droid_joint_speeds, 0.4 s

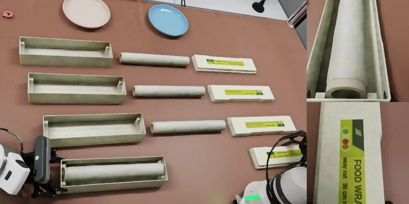R joints -101 15 36 -158 4 146 -158, 163 -746 15, 0 43 -90, 100 1 0, 79. L joints 49 88 -50 -154 156 152 -39, 143 123 26, -2 -76 -64, -100 2 0, 81. Camera -113 183 892, 48 -36 -80, -17 -93 32

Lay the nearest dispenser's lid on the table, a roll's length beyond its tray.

[0.00, 0.00, 0.00, 0.00, 0.00, 0.00, 0.00, 0.56, 0.00, 0.00, 0.00, 0.00, 0.00, 0.00, 0.00, 0.55]
